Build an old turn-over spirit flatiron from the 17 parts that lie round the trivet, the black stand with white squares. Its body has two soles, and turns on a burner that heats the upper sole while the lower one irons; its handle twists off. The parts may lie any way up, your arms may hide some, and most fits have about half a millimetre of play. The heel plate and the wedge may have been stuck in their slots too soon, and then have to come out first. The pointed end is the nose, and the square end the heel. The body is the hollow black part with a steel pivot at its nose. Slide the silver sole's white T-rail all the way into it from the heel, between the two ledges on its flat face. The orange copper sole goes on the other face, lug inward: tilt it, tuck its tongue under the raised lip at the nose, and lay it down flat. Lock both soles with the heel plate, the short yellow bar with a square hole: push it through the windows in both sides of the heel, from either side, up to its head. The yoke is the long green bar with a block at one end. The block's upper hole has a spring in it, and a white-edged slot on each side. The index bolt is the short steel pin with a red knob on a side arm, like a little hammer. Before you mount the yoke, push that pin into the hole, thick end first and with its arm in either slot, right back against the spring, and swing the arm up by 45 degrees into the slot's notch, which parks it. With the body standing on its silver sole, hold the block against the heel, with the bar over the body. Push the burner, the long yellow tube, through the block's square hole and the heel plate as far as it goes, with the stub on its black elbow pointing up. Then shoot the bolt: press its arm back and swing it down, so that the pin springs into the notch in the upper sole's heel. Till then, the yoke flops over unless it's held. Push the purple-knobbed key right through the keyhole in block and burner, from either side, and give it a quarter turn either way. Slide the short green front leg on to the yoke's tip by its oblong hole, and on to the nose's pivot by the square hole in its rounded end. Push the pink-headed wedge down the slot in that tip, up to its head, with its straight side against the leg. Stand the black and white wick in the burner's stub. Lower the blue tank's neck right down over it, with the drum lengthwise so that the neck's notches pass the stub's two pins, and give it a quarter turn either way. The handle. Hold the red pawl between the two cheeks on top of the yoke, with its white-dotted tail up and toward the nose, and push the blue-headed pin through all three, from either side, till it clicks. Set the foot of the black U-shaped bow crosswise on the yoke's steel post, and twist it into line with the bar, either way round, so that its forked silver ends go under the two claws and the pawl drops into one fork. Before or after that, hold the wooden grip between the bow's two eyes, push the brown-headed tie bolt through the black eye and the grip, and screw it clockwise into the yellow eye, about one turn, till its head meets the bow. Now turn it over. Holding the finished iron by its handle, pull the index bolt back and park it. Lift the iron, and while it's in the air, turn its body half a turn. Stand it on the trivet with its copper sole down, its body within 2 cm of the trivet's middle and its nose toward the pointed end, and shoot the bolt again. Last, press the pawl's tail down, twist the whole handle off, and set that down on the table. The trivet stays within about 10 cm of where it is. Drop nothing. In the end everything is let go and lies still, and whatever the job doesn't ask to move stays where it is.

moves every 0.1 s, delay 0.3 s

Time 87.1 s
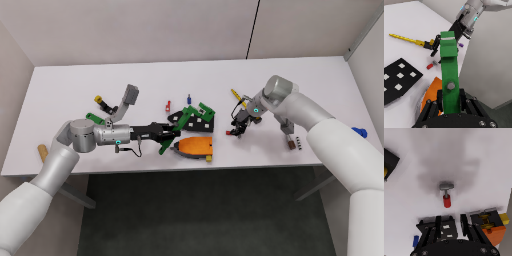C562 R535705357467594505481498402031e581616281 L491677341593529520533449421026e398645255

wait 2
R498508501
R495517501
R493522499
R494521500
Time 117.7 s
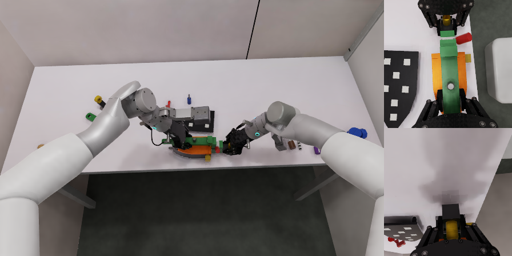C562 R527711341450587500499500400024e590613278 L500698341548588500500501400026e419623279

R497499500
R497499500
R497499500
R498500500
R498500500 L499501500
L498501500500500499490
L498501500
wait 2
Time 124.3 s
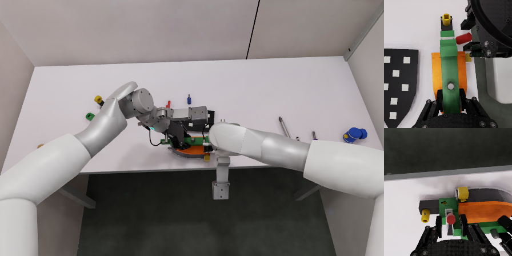C562 R518698334498596529400498498023e588608279 L498698341549587500499500400026e418624278

R499501499500500500488
R499501499500500500488
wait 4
R502501498502501499490
R504502498505503498490
R503504496508502498490
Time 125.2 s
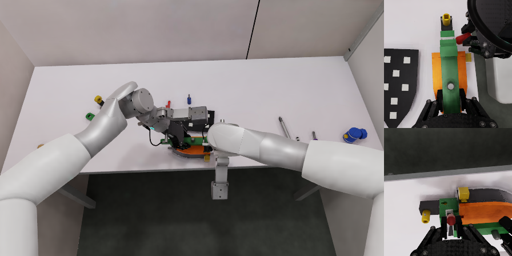C562 R518698334498596530400499498013e587609279 L498698341549587500499501400026e418624278

R503506495509501499490e502496499
R503508494509500500490e502495499
R503509494508499499490
R503510494508500499490
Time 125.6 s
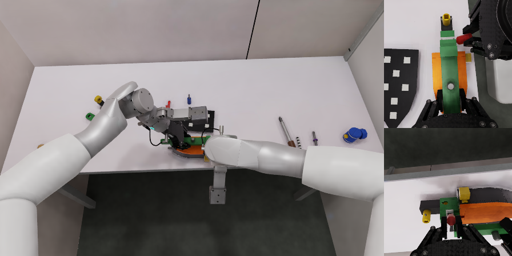C562 R518699334500592539400500501013e588609279 L498698341549587500499501400026e418624278

R503512494508500499490
R503513493508500499490
R503514494508500499490
R503515494507500499490e493503503
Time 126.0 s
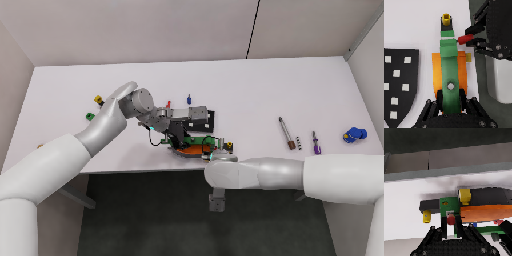C562 R518701333500585552400500501013e588609279 L498698341549587501500501400026e418624278

R502514495506500499490e491501504
R497508496
R492505496
R492503497498500500514
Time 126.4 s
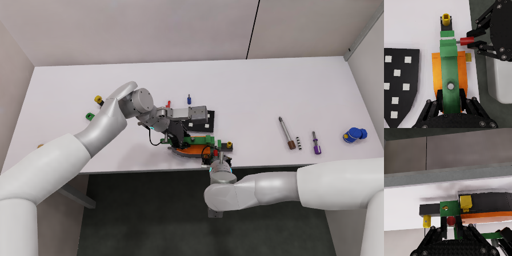C562 R518704332501578563400500501014e586611280 L498698341549587501500501400026e418624278

R494502497498499501509
R497500499500499501506
hold
hold
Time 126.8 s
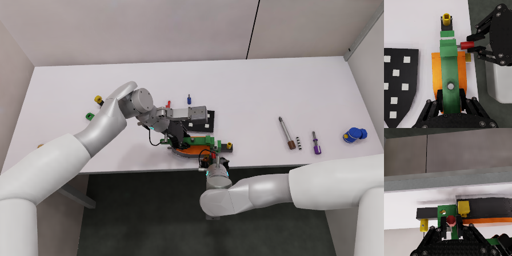C562 R516706331501577564400501501019e583612281 L498698341549587500499500400026e418624278

hold
R501493495
R501486489
R499484490e497482501
R498487492e495481502
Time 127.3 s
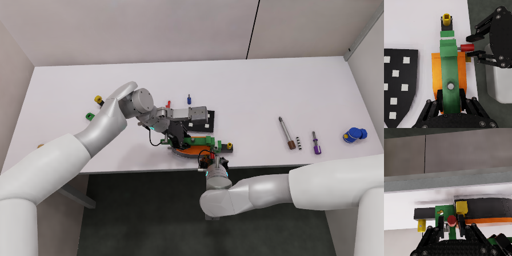C562 R516706331501577564400500501022e583611281 L498698340549587500499500400026e418624278

R499492497
R500497499
hold
hold
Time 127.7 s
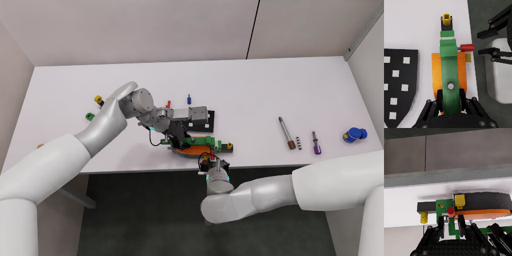C562 R516701327500577564400500501022e583606281 L498698340549587500499500400026e418624278

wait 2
R512492501498497497500
R524484501497494495500
R543484512495493494500
R556489518491492492500
R564496525490495493500
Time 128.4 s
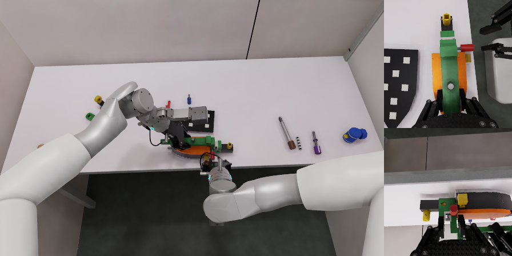C562 R519699327501579562400503497022e586603279 L498698340549587500499500400026e418624278

R564501529490497496500
R565507528490499498500
R566508528490501499500e522510483
R566510525489503500500e518515487
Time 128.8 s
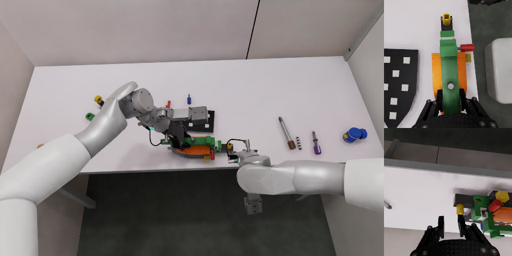C562 R540697332501587550402511483022e600595270 L498698341549587500499500400026e418624278

R564510524489505502500
R565509523490507502500
R568508521491508502500
R567509518492510502500e499516504
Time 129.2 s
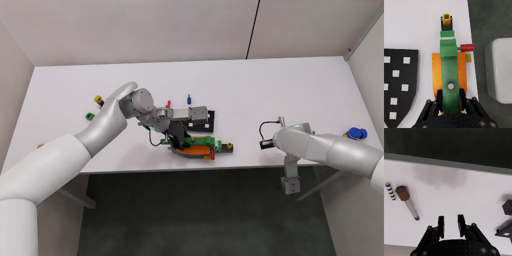C562 R566701342501594534402508481022e607597264 L498698341549587500499500400026e418624278

R566508516494512502500e495519507
R554506513496511502500
R547504511497510501500
R534504507498508501500
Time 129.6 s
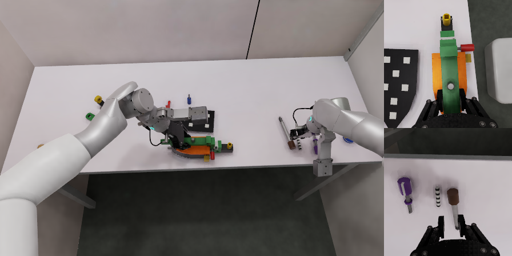C562 R592704349500598521400502491022e607601266 L498698341549587500499500400026e418624278

R526503505499506500500
R512502502
R505501500
hold
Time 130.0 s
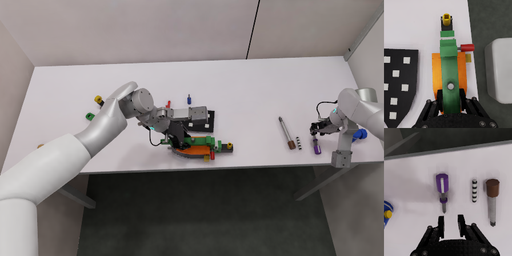C562 R608705353500598518400499504022e604606269 L498698341549587500499500400026e418624278

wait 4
R501510501
R501518503
R499522503
R500521504
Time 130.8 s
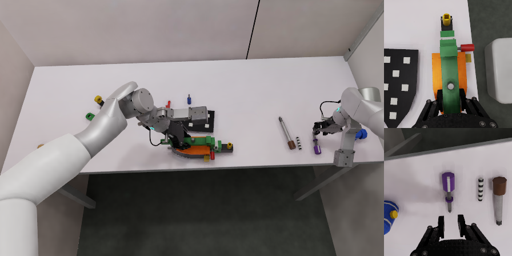C562 R610706353500598517400499505022e603608270 L498698341549587500499500400026e418624278

R500517503
R501514502
R501508502501500500478
R500503501500500500478
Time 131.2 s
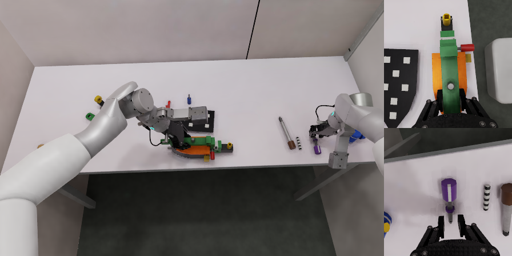C562 R610714355500599517400499505022e599613272 L498698341549587500499500400026e418624278

R500500500500500500490
R500500501500500500494
R499499501500500500494
R499499501500500500494
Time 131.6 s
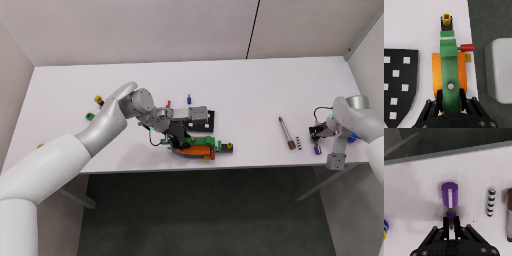C562 R610717355500598517400499505007e598615273 L498698341549587500499500400026e418624278

R499500500
hold
hold
hold
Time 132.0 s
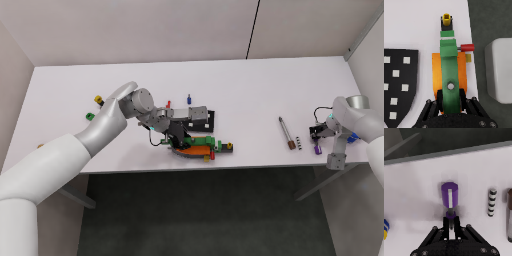C562 R611717355501599517400500506007e598615273 L498698341549587500499500400026e418624278

hold
R499490501
R499481501
R500479502
R500482502
R500490501
R500496502
hold
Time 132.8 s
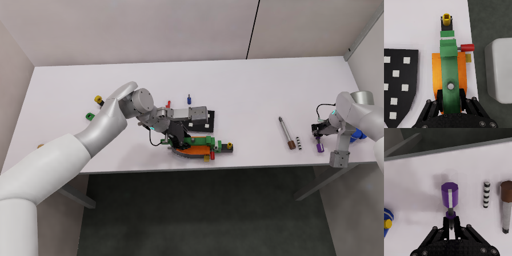C562 R610711355501599517400500505007e599612272 L498698341549587500499500400026e418624278

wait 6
R487496501501501506494 L500500500500500500515
R474492502502501512494 L500500500500500500515
R458486503503501519494 L500500500500500500512
R447483503503502523494
